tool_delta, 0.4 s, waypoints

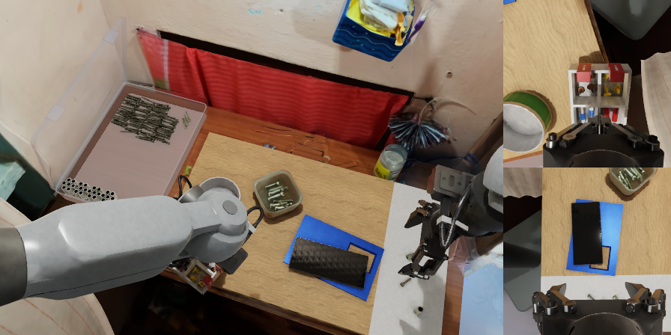R 271 712 249, -16 99 5, 30 0 95, 89. L -131 806 274, -24 95 18, -61 0 -80, 4. Camera 896, 0 86 51, 100 0 0

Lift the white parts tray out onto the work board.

R500500500501500500500 L513505496498500494496
